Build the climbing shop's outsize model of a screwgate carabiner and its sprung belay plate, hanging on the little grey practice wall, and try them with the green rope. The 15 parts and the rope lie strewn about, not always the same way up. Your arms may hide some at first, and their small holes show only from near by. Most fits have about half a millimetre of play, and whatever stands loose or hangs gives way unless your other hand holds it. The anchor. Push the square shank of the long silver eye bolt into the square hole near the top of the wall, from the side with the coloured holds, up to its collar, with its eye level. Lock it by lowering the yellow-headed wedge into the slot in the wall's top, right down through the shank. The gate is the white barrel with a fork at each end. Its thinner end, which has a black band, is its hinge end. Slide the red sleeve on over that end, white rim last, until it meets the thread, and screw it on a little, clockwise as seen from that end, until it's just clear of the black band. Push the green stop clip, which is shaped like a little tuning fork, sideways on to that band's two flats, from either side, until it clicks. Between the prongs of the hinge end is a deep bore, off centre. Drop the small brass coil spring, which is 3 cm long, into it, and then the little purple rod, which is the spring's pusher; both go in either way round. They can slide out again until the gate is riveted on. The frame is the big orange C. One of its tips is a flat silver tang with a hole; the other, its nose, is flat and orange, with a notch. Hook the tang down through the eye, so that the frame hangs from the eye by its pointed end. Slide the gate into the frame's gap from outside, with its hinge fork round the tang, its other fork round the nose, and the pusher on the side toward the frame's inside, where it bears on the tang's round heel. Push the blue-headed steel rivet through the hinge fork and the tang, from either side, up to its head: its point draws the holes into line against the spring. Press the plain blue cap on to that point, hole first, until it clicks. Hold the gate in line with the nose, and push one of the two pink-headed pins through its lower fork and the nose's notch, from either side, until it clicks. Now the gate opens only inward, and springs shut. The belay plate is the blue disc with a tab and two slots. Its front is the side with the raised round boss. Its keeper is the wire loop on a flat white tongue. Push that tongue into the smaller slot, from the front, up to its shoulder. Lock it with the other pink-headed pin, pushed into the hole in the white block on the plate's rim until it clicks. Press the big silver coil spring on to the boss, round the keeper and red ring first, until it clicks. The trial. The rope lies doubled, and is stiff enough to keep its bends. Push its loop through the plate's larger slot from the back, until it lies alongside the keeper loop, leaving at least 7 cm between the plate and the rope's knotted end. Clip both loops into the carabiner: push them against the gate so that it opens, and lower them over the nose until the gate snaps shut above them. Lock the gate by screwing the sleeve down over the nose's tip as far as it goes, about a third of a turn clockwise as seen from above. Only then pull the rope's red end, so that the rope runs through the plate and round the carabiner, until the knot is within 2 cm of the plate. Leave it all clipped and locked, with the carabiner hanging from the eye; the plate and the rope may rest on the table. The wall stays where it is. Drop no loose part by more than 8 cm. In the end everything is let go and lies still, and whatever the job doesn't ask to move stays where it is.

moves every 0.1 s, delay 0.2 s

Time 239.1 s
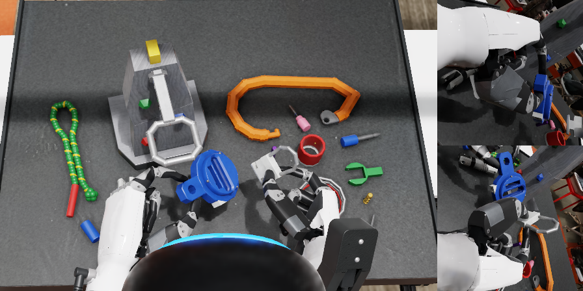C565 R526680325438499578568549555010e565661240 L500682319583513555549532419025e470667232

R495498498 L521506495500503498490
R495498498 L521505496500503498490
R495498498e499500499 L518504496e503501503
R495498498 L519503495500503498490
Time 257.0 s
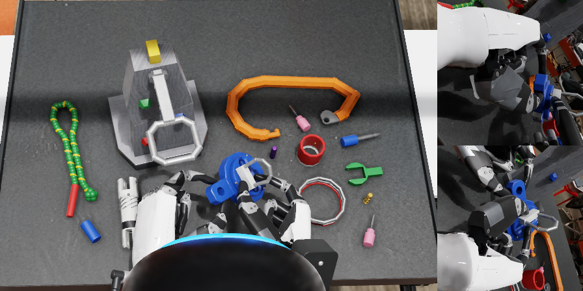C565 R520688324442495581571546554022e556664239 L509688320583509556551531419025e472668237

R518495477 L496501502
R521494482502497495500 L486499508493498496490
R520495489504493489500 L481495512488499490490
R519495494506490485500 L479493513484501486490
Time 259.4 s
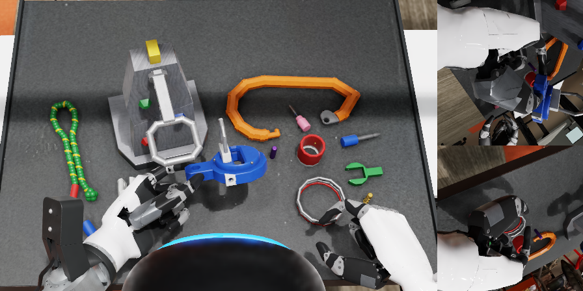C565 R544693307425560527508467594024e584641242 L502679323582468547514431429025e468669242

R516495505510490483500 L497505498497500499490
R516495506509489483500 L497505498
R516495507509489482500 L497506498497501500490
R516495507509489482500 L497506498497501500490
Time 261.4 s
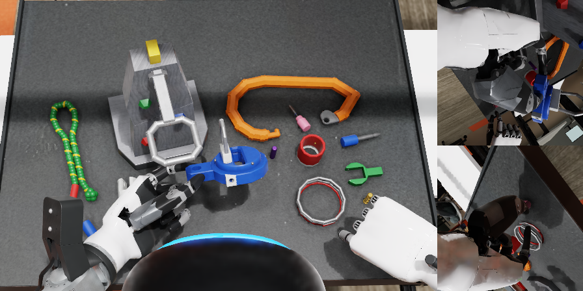C565 R559702305494596526415482549024e588631249 L502679323582467547513431429025e468669242

R509498506505493488500 L497505498
R506496507504496494500 L497505498
R505494507503499498500 L497506497497501499490
R504494507 L497506497496501499490
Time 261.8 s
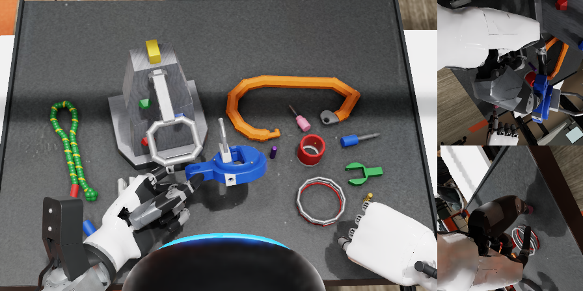C565 R561703305505595531409492540024e588631249 L502679323582468547514431429025e468669242

R504493507 L498505498497500499490
R504494506 L498505498
R504493507 L498504499
R504494507 L498504499
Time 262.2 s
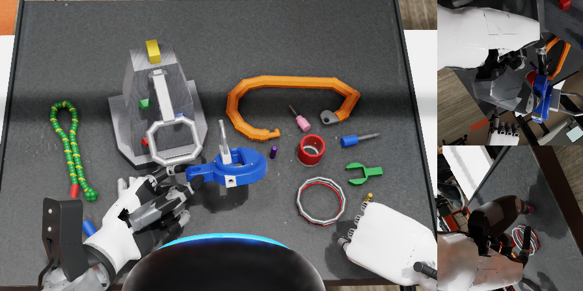C565 R561703305505595531408492539024e588631249 L502680323582468547513430430025e468669242

R504494506 L498504498
R504494506 L498504499
R504494506 L498504499
R504494506 L498503499
R504494506 L498503499
R504494506 L498503499
R503496504 L498503499
R502497502 L498503499
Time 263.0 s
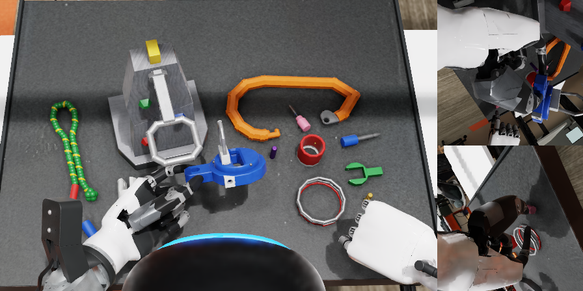C565 R562702306506594532408492539024e588630249 L502680323582468548513430430025e468669242

R501498502 L499502499
R501498501 L499502499
L499502499
R501499501 L498502499
R501499502 L499502499
R501499501 L499502499
L499502499
R500498501 L499502499
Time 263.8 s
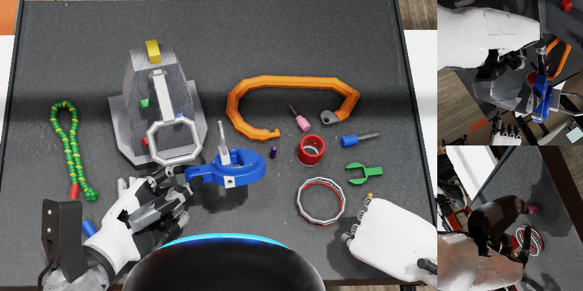C565 R562702307506594532408492539024e588630249 L502680323582468548513430430025e468669242

R500498501 L499502499
R499498501 L499502499
R501501502502497496500 L499502499
R502504503503494491500 L499502499
R503505503504492489500 L499502499
R501504500502495493500 L499502499
R500501500501498497500
hold
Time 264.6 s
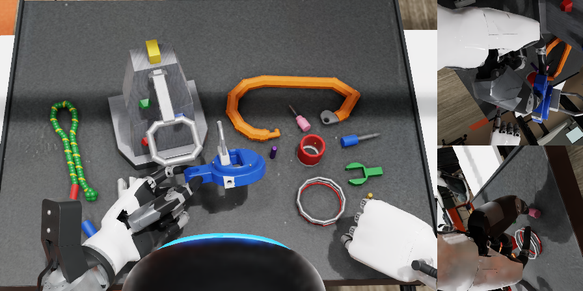C565 R563703307513592536406500533024e588631250 L502680323582468548513429430025e468669242

hold
hold
hold
hold
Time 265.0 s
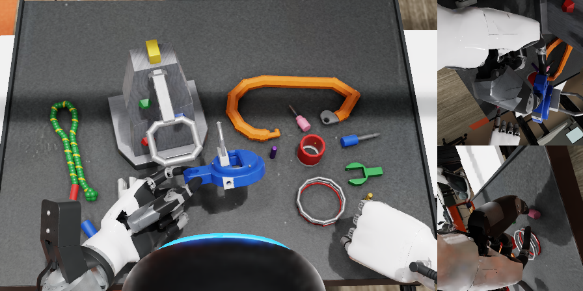C565 R563703307513592536406500533024e588631250 L501680323582468548513429431025e468669242

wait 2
R500505503501501500500
R501510505
R503512506500502499500
R505511504
R503510501
R503510501499501499500
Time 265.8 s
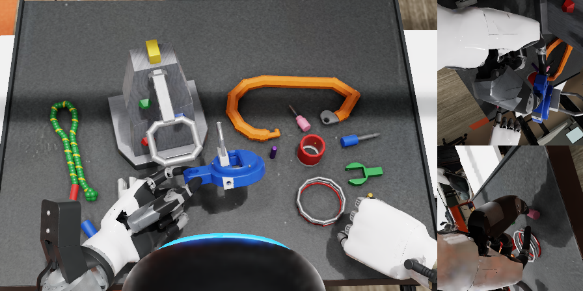C565 R563706310513592537406499534024e587634250 L501680323582468548513429431025e468669242

R502507501
R502506501
R502507502
R502506502
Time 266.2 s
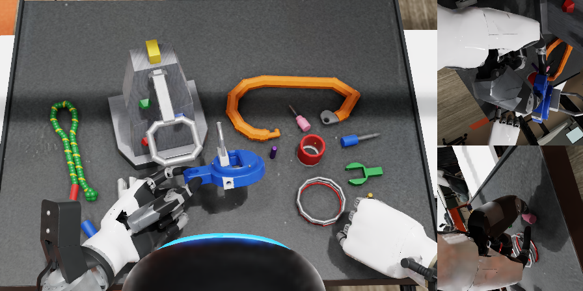C565 R563708310514592537406500535024e586636251 L501680323582468548513429431025e468669242

R501504500
R501502499
hold
hold
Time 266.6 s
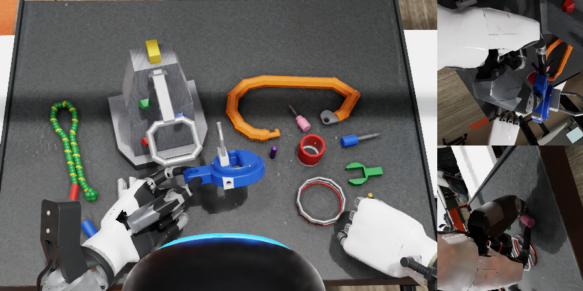C565 R564710311515592537406501535024e586637252 L501680323582468548513429431025e468669242

R500501500500500501474
R500501500500500501474
R500501500500500500493
R500501500500500500493
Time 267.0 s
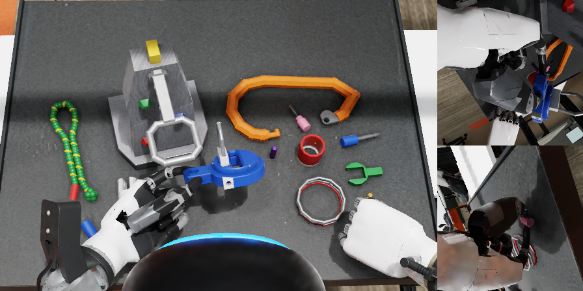C565 R564710311514592537406500535013e586637252 L501680323582468548513429431025e468669242

R500501500500500500493
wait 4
R501489498
R501478496
R498467497
R495463501
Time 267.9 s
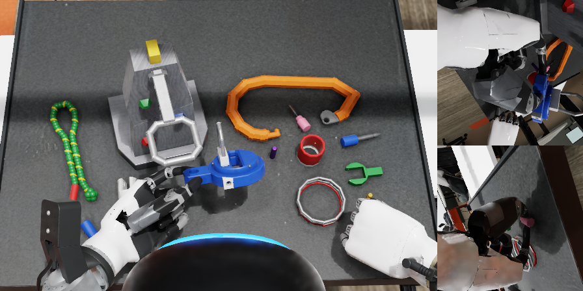C565 R565709310515592536406502534013e586636251 L501680323582468548513429431025e468669242

R495474503
R495486504
R496494504
R499496503
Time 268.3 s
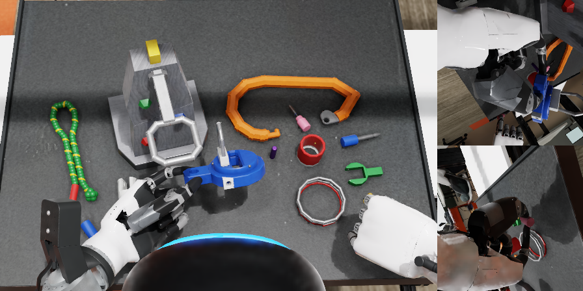C565 R564700308515592536406501534013e589628250 L501680323582468548513429431025e468669242

R499496503
R500497502
R500497502
R500497502
R491481502500503507493
R483465502498505515493
R475456503498506521493
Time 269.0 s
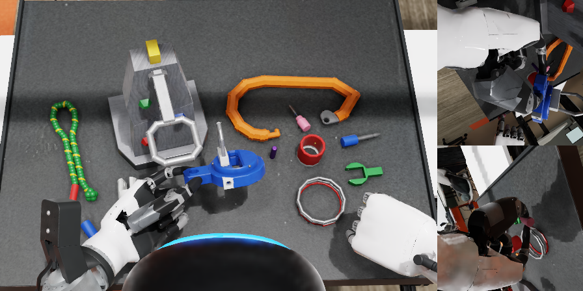C565 R564698308514592536406500535013e589625250 L501680323582468548513429431025e468669242

R471458504498506523493
R470462503498506523493
R471464504499506523493
R472466504499506523493
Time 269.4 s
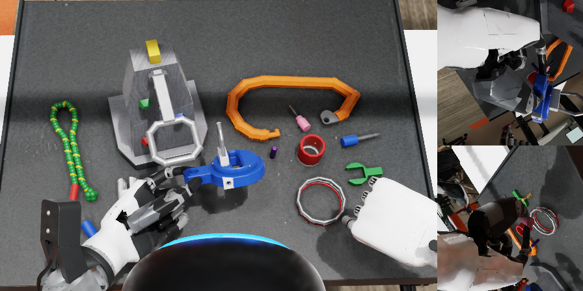C565 R556686308494595531411481542013e589617250 L501680323582468548513429431025e468669242

R473468504499506523493
R473470504498506523493
R473472503498506523493
R473474502498506523493
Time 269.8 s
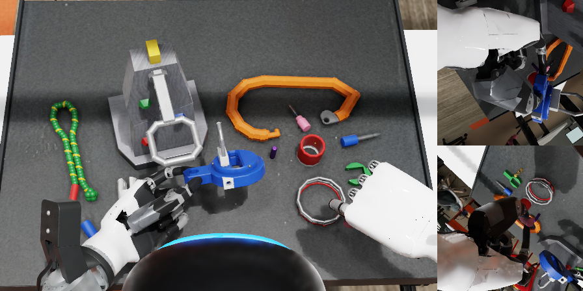C565 R547676308473592529422461549013e588613251 L501680323582468548513429431025e468669242

R474477501497506523493
R474479501497506523493e503519491
R474483500496505523493
R474486498496505522493
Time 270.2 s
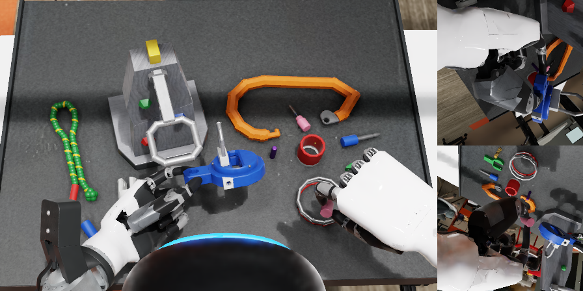C565 R540669309454584530436446554013e588614250 L501680323582468548513429431025e468669242

R474487498496505521493
R475491496495505521493
R475492498496505522493
R474495497495505522493
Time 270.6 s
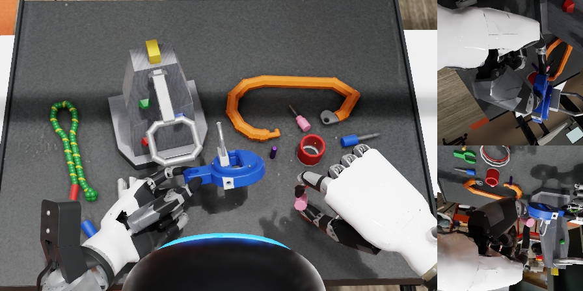C565 R530663309434569531458433561013e589624246 L501680323582468548513429431025e468669242

R474497497495504521493
R475499496495504520493
R477500496496503518493
R481501496497502514493
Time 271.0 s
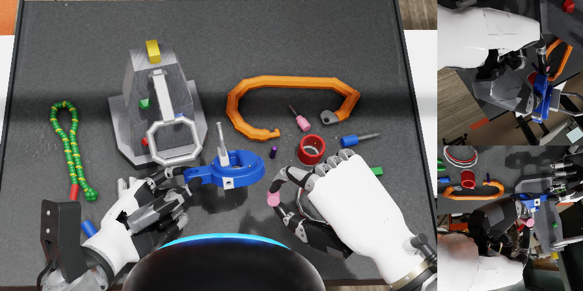C565 R522661309421551533481428566013e586635244 L501680323582468548513429431025e468669242

R485503496498501510493
R488504496499501508493
R489504497499501507493
R490504497499501507493
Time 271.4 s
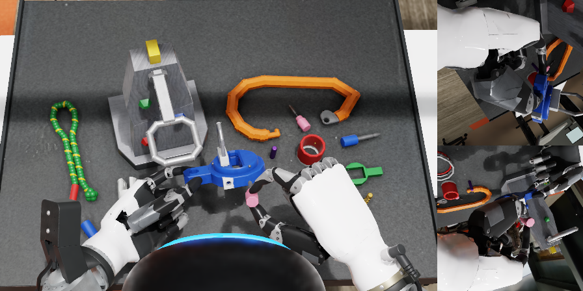C565 R517662308415540534494428569013e583643243 L501680323582468548513429431025e468669242

R490503497499501507493
R489503496500500507493
R491501496500499505493
R493500496500498503493
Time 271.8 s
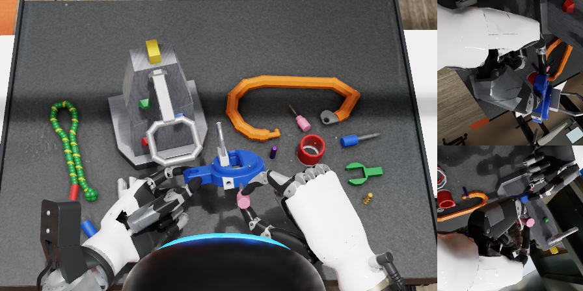C565 R515664309413534537502429570013e581647243 L501680323582468548513429431025e468669242

R495498496
R495497496
R495497496
R495496496
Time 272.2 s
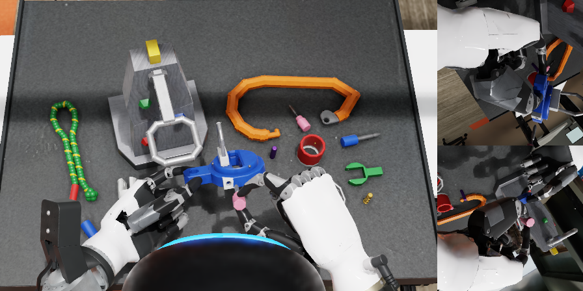C565 R514665309413533536502429571013e580648243 L501680323582468548513429431025e468669242

R495497496
R496496497
R496497497
R496497497
R496497497
R495496496
R495496496
R496496497
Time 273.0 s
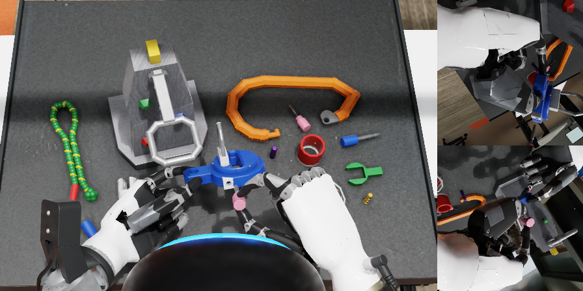C565 R514665308413533536502429571013e580648243 L501680323582468548513429431026e468669242

R496496497
R496497497
R496496497
R497497497
R497497497
R497497497
R497497497
R497497497
R497498498
R497498498
R497499498
R498498498
R497500500502498502493
R495503502503497503493
R495506503503496504493
R497506500501497503493
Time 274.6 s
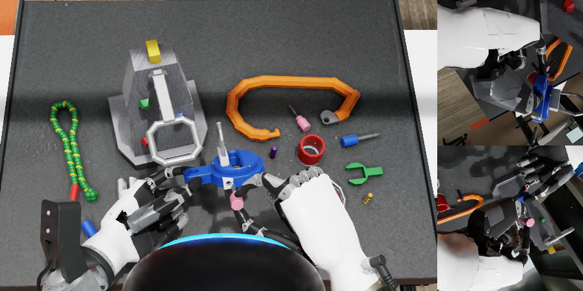C565 R513664309411530535503428569013e579649244 L501680323582468548513429431026e468669242

R498503498
R498501498
R498500499
R498500499
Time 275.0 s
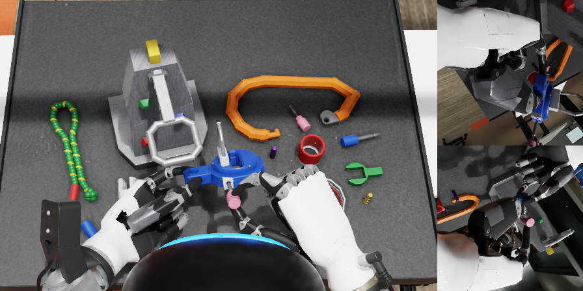C565 R513666309410528534503427568013e578651246 L501680323582468548513429431026e468669242

R498499499
R498499499
R498499499
R498499499
R498499499
R498499499
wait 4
R501500501
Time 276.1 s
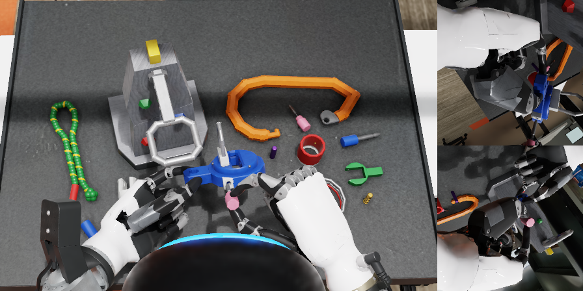C565 R512666309410527533503427568013e578651246 L501680323582468548513429431026e468669242

R502501502
R502501501
R502502501
R502501501
R502501500
R502502500
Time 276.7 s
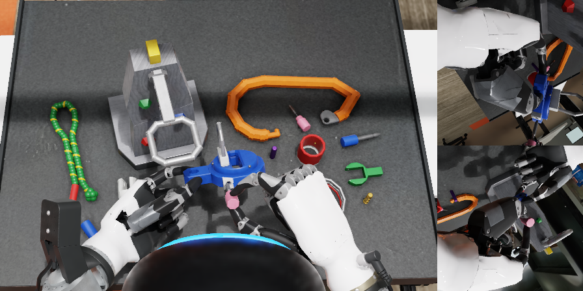C565 R512666309410527533503427568013e578651246 L501680323582468548513429431026e468669242

R502502501
R502502501
R502502501
hold
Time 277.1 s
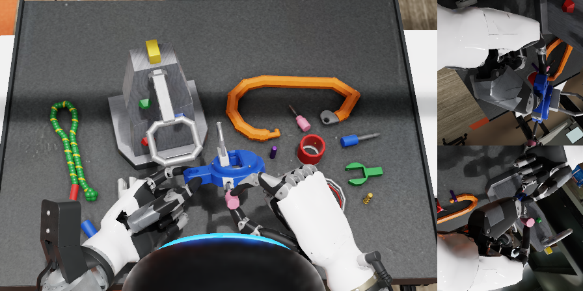C565 R512666309410527533503427568013e578651246 L501680323582468548513429431026e468669242

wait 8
R501500501
hold
hold
hold
hold
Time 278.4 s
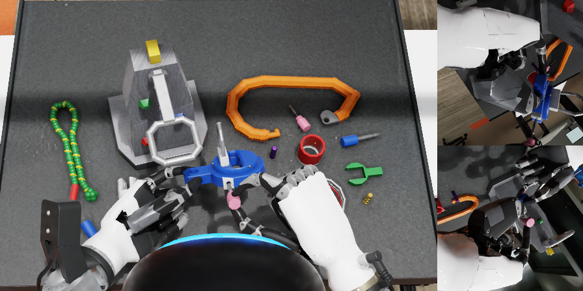C565 R513666309410528533503427568013e578651246 L501680323582468548513429431026e468669242

R500500501
R500500502
R500500502
R499501502
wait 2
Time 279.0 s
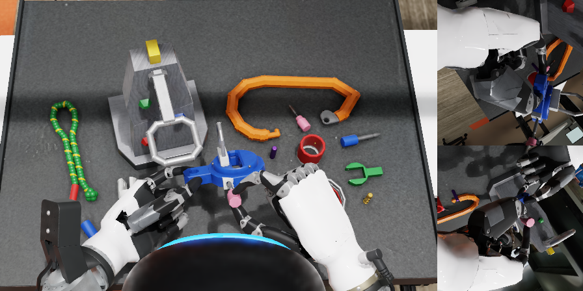C565 R513666310410528533503427568013e578651247 L501680323582468548513429431026e468669242

R499501501
R499502501
R499502502
R500502502
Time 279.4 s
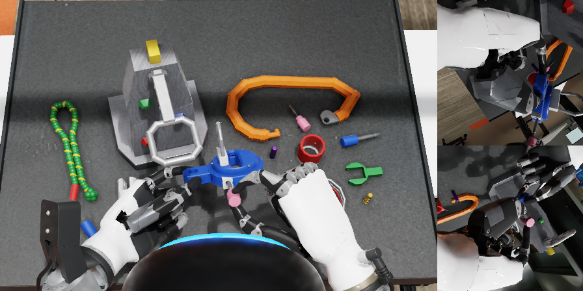C565 R513666310410527533503427568013e578651247 L501681323582468548513429431026e468669242

R500502502
R500502502
R500502502
R500502502
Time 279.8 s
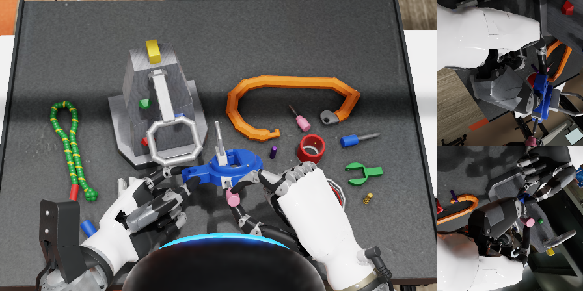C565 R513667310409527532502427568013e578652247 L501681323581468549513429431026e468669242

R500503503
R500502503
R500502503
R500502503
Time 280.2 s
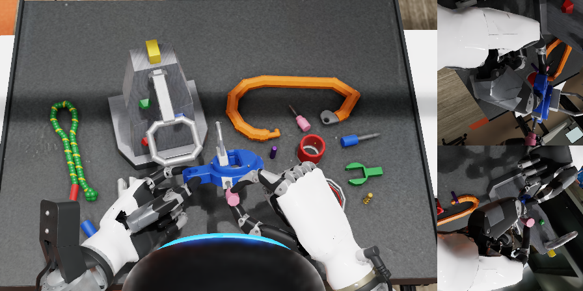C565 R513668311410528533502427568013e577652248 L501680323582468548513429431026e468669242

R500502504
R500502504
R500502503
R500502503
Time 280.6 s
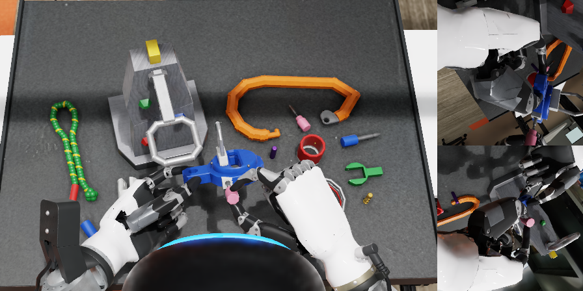C565 R512668312410528532502427569013e577653249 L501680323582468548513429431026e468669242

R500502503
R500503504
R500503504
R500503503
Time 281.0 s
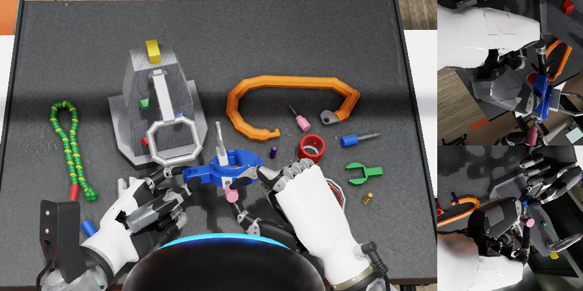C565 R512669313409528532502427569013e576653249 L501680323582468548513429431026e468669242

R500502503
R500502503
R500502503
R500503503
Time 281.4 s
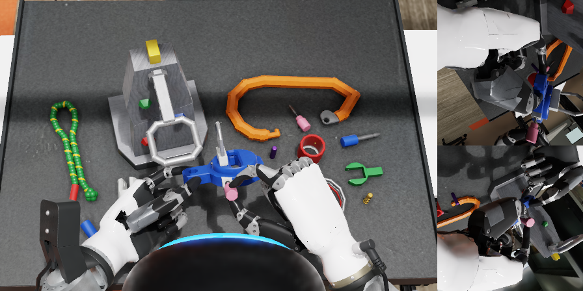C565 R512670313409527532503427569013e576654250 L501680323582468548513429431026e468669242

R500503504
R500503504
R500502502
hold
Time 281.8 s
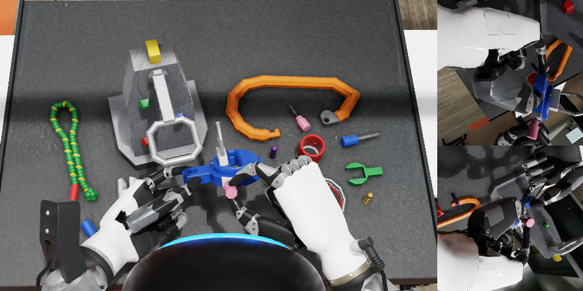C565 R512671314409527532503427569013e575654251 L501680323582468548513429431026e468669242

hold
hold
R500500501
R500501502
R500502502
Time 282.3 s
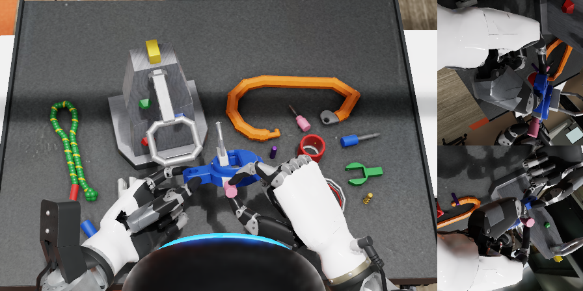C565 R512671315410528533503427569013e575654251 L501680323582468548513429431026e468669242

R499502502
R500502502
R500502503
R500502502
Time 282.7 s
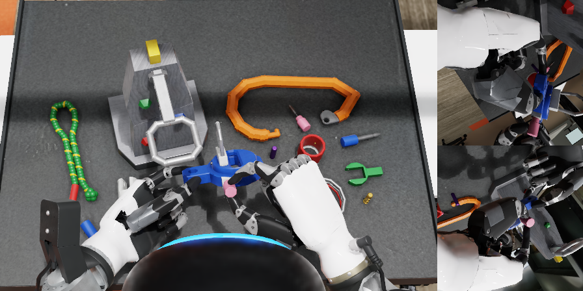C565 R512671315409527533503427568013e575655252 L501681323581468549513429431026e468669242

R500502502
R501501502
R501502502
R501501502
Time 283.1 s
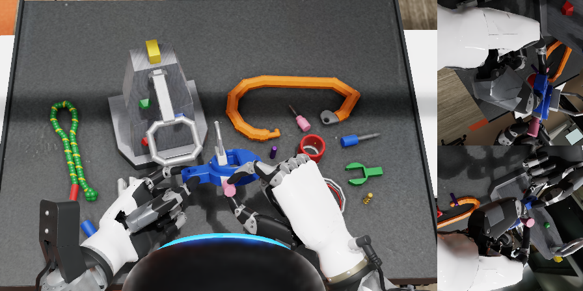C565 R512671315409527532503427568013e574655252 L501681323581468549514429431026e468669242

R501501502
R501501502
R501502502
R501502502
R501502502
R501501502
R501501502
R500501501
R500500500
R501499499
R501499499
R501498498
R501498498
R501498498
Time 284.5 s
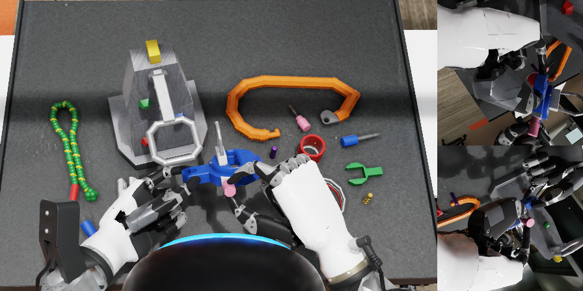C565 R512671315410527533503427568013e575655252 L501680323582468548513429431026e468669242

R500498498
R500498498
R500498498
R500498498
